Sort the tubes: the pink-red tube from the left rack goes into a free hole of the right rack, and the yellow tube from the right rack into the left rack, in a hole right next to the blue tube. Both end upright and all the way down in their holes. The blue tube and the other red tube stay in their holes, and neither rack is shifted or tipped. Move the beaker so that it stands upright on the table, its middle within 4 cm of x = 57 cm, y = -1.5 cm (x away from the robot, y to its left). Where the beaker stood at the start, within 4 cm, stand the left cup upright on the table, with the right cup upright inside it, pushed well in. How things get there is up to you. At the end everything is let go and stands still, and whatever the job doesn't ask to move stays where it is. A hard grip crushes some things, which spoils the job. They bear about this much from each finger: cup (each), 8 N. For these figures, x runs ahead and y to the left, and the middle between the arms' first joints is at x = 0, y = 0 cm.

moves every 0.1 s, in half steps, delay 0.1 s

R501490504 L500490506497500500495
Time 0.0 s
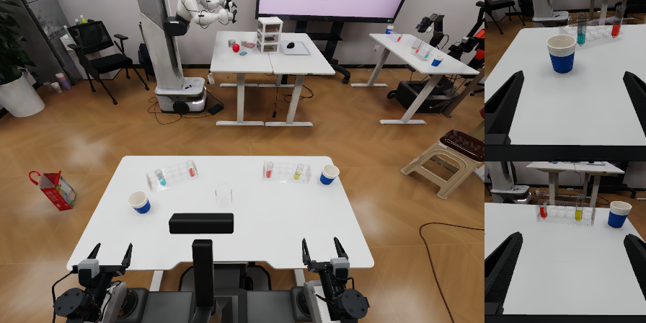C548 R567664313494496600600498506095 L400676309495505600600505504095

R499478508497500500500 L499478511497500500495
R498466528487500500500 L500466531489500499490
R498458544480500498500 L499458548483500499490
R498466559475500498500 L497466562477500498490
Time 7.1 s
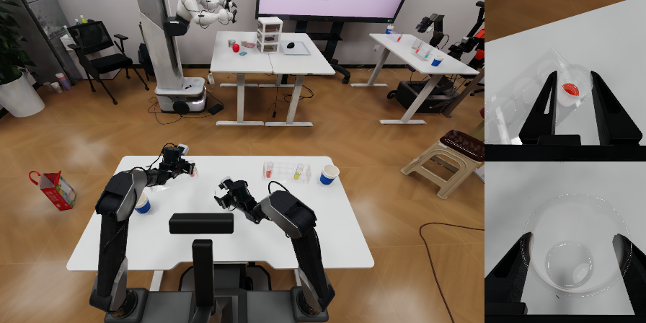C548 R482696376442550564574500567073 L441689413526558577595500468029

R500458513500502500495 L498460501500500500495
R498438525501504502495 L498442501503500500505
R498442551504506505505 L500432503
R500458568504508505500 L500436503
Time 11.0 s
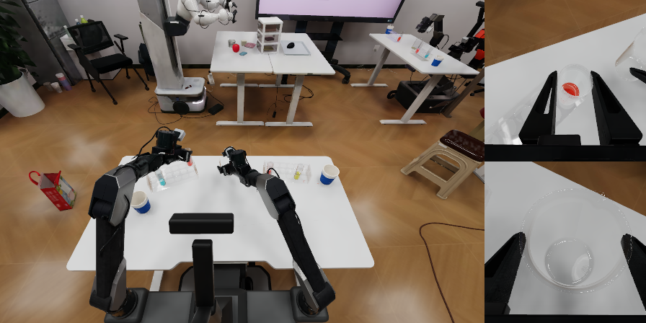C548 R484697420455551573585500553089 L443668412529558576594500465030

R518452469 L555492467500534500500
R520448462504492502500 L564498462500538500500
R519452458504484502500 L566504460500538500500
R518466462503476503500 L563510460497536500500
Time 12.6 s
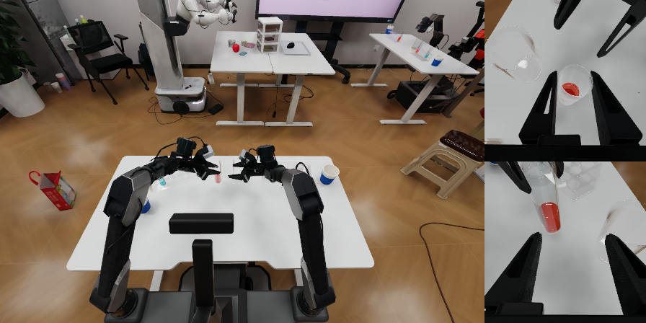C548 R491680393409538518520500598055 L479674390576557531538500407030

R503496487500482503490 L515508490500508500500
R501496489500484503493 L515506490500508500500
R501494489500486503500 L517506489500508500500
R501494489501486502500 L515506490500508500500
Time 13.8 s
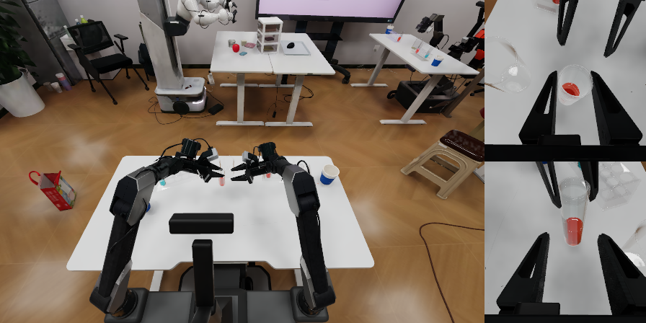C548 R492678387406534497497501600045 L483676387578558524530500405030

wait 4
R493506501504500502500
R486510499507500502500
R479518497507500502500
R471520496507498502500
R468516496506498500500
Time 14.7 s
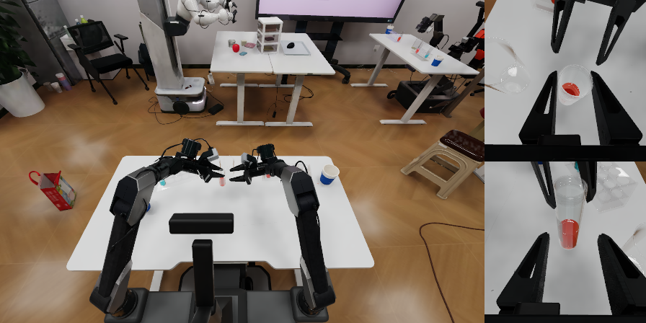C548 R490680388405533499497496600045 L483676387578558524530500404030

R471510496
R475508495
R479504497
R482502497
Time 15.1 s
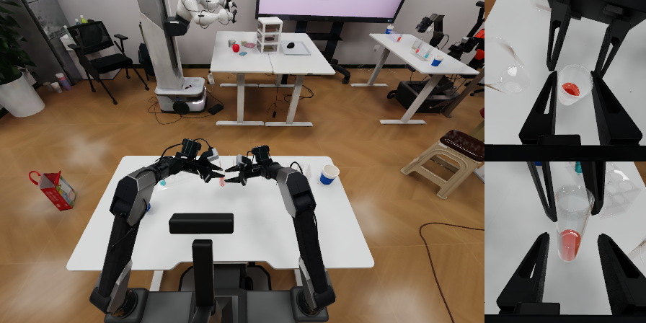C548 R485681387405532499497494600045 L483676387578558524530500404030

R483502499
R483500499
R482500497
R482500497503500500495
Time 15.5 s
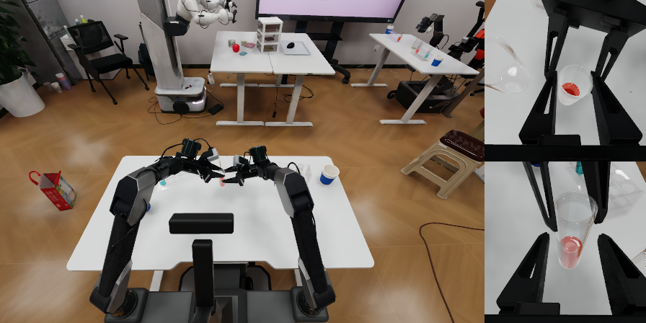C548 R482682387405533499497494600045 L483676387578558524530500404029

R483498499503500500495
R489500499500500500490
R493502498499500498490
R497500500500500500490
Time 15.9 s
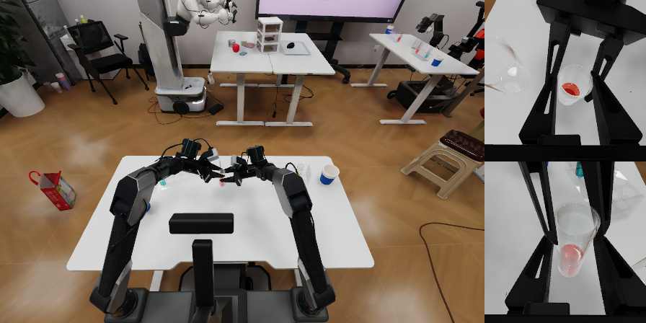C548 R480682387405532499497494600034 L483676387578558524530500404029

R497498500500500500490
R497500500500500500490
R497500500500500500495
R497500500500500500495
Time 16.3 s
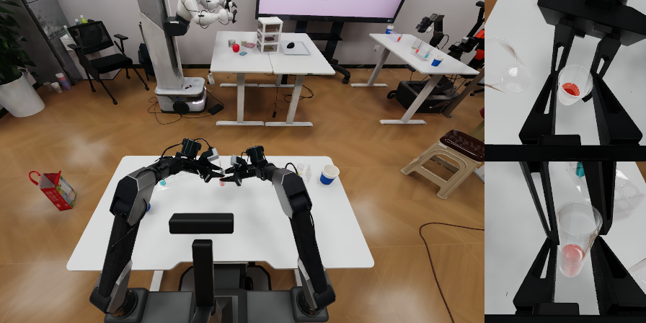C548 R480682387405533499497494600029 L483676387578558524530500405029

R497500500500500500495
R499500498500500500505 L502498499500502500514
L502498499500502500510
L492494499500500500505
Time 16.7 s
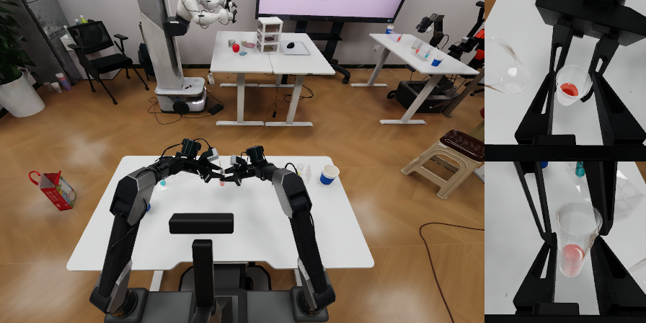C548 R479682387405533499497494600029 L484676387578558523529500404040

L480488498
L464476491
L449466488
R513500503500506500500 L439466486502492499500
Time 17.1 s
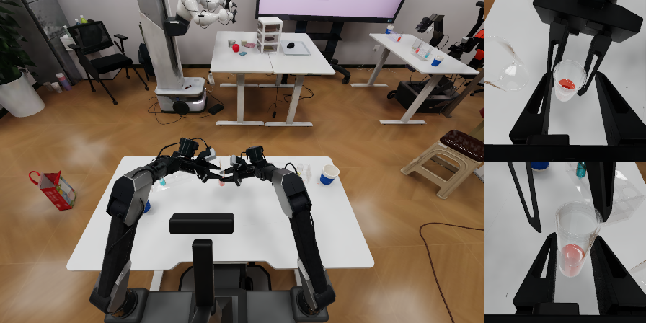C548 R479682387405532499497494600029 L480673385579558523528500404040

R522498505500510500500 L435474484502486499500
R542492507500520500500 L432490478500478500540
R564488514500530500500 L431500477499470498540
R576486512500534500500 L431508474502468499535
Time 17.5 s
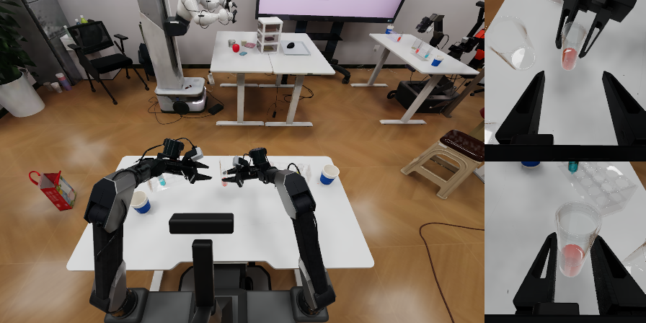C548 R484682388406533508507495600029 L468669381576557531538500408063

R574488511500536500500 L428512474502468499517
R573490509500534500500 L429514471502466499506
R573490509498534501500 L427514472502466499500
R574490511498534501500 L430512472502468499500
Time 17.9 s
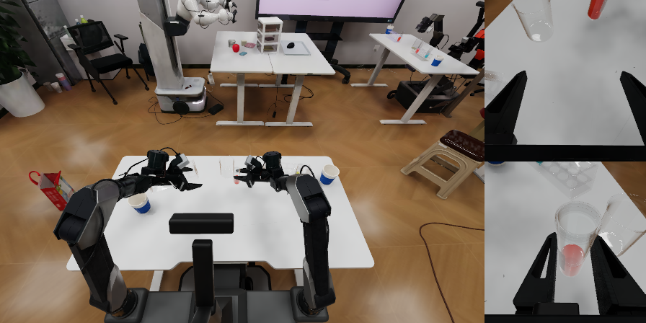C548 R498680391411533531531496595029 L455672376568555548558500419089

R573490509500534500500 L428512474500466500500
R573490509500534500500 L430512472502466499500
R573488509498534501500 L430512472502466499500
R574488511498536501500 L430512472502466499500
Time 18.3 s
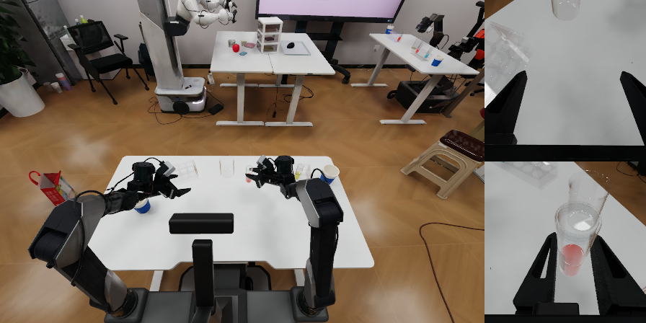C548 R514679393423534553556498583029 L440675371553554565577499437089

R574488511500534500500 L430512472503466500500
R573490509500534500500 L430512472503466500500
R573490509498534501500 L430512472502468499500
R566490507500530503500 L430510472502468499500
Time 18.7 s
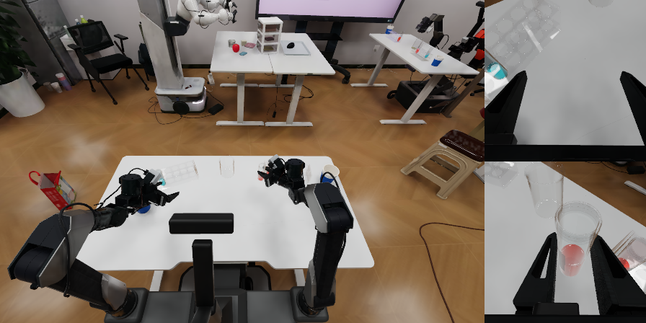C548 R528677396438535570575499566029 L427677365538553576590500456089

R560490510501528502500 L430510472503466500500
R550492507500524500500 L430512472503466500500
R544492505500520500500 L430512472503466500500
R537492503500516500500 L434512474502468499500
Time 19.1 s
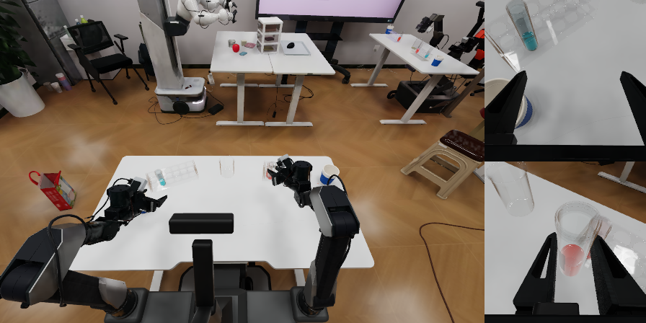C548 R538676397451535580585499553029 L414680360519552583597500478089

R531494503500514500500 L441510476502470499500
R525494502501512502500 L449508480501474502500
R523496502501510502500 L456506482501480502500
R521496503500508500500 L464504485503482500500
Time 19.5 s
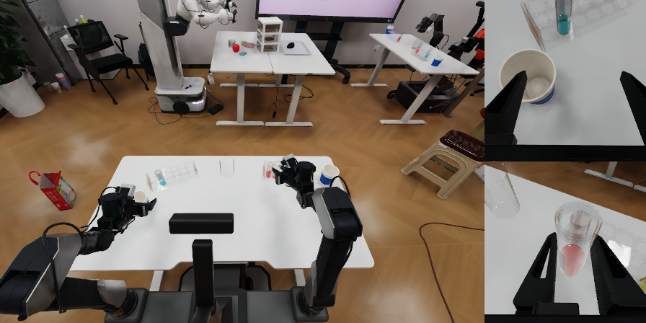C548 R542676398457535583589500546029 L405682356506552585600500493089

R518496503500508500500 L467504489502484499500
R518494503500508500500 L474504491500488500500
R518494503500508500500 L475502492501488502500
R518496503501508502500 L479500494503490500500
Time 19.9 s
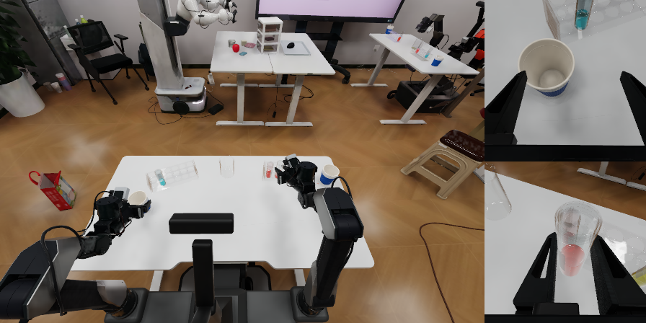C548 R546676398462535585591500541029 L399683354498551586600500503089

R517496501501508502500 L481500493502490499500
R511496501 L482502494500490500500
R507496499 L482502494500492500500
R506498500 L482502494500492500500
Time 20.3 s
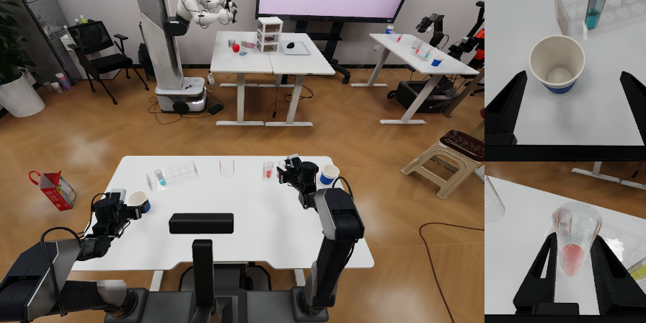C548 R547675399464535587592500538029 L397683353494551586600500507089

R504498502 L482500494501492502500
L489498496503494500500
L493498498
L494500500
